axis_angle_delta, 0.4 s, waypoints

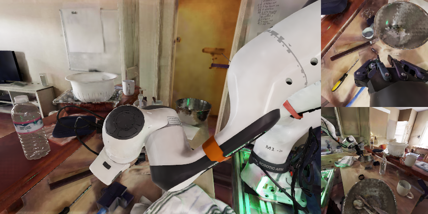R 492 280 96, 37 -45 -81, -80 -59 -4, 37. Camera 214 636 505, 35 -86 -38, -92 -39 4

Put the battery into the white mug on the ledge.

position: 2.2 0.1 -2.8; rotation: -0.19 0.29 0.94 4.8; gripper: 3.8
